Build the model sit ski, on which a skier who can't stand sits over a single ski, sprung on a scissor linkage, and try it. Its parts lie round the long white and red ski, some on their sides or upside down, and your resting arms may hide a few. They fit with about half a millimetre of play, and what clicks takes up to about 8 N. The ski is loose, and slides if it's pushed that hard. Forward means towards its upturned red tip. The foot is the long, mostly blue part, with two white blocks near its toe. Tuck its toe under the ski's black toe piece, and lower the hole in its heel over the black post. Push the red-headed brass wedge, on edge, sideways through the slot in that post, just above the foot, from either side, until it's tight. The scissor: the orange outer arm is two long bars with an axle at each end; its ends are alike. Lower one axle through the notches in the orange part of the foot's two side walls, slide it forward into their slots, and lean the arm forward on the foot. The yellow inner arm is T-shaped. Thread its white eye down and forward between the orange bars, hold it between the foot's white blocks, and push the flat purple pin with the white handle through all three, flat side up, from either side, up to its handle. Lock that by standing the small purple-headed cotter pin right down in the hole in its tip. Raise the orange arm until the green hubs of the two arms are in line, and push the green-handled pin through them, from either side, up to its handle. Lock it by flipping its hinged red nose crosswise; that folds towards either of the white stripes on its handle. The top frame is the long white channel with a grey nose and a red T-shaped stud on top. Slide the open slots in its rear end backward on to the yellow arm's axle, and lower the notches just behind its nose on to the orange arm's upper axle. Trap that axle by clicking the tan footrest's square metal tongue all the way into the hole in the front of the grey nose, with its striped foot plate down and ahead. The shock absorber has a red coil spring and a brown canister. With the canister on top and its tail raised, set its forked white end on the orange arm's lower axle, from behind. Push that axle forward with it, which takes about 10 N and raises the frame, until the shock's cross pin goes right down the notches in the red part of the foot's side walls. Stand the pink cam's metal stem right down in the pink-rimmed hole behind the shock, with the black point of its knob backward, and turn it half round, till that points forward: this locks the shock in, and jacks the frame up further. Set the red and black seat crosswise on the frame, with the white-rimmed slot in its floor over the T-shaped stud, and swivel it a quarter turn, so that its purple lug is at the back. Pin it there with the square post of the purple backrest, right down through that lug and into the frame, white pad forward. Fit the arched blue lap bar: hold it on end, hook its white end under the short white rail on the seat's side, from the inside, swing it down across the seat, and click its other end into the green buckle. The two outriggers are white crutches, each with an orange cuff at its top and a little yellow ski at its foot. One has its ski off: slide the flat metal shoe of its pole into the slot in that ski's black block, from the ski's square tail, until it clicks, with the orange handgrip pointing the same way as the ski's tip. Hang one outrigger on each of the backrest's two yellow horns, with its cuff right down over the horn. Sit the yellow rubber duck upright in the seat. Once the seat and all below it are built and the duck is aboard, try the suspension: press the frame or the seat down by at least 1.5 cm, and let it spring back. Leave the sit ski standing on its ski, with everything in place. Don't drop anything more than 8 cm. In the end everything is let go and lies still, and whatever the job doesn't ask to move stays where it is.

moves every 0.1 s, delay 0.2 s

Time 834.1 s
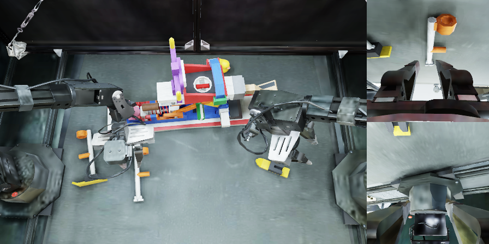C569 R573686300565570471458502409044 L458700294507580441599499511027

L506499497
L506499496
L506500496
L506499496
L506499496
L505499496
L505499496
L505499496
L506499496
R494506499 L506499496
R489512497 L506499496
R480521493 L506507490
R476528490 L508513486
R481522492 L505512485
R481523493 L503514483
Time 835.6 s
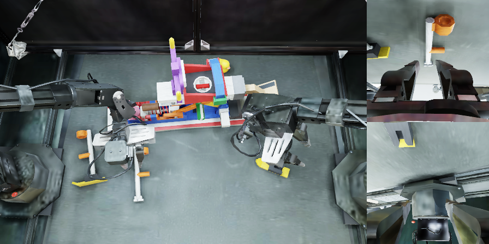C569 R568692298566570471458502409045 L460701293508581442599498511027

R480526494 L502516483
R478528493501499500500 L501517482
R485519495 L501512485
R488516498 L500510487
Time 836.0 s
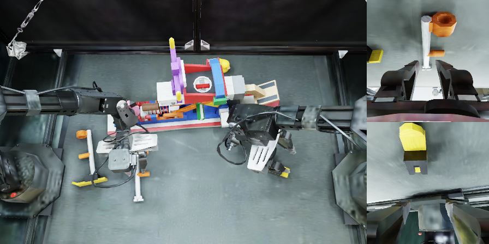C569 R561700297566570471458502409045 L461706289508581442599498511027

R489515501 L500509488
R490515502 L500509488
R492510501 L500507489
R494508501 L500506490
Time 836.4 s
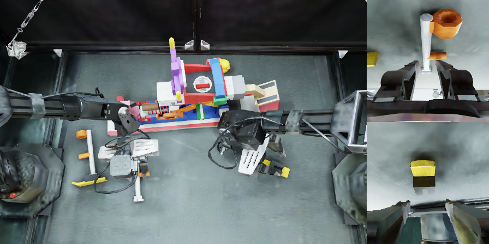C569 R558706297566570472458502409045 L461709287508581442599498511027

R494508500 L499506490
R494508500 L500506490
R496505500 L499506491
R496505501 L499506491
